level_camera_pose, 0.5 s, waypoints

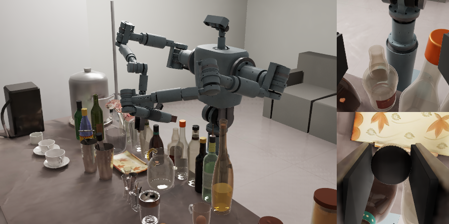R -149 735 1786, -10 99 -11, -71 1 70, 27. L -2 634 1660, 53 39 75, 81 0 -58, 70. Camera 958, 0 34 94, 100 0 0
R463684697490599489429501570027 L500658665553539575581500442070

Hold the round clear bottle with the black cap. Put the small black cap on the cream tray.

R453717681493599492427500569013 L508665653557526578581500441069
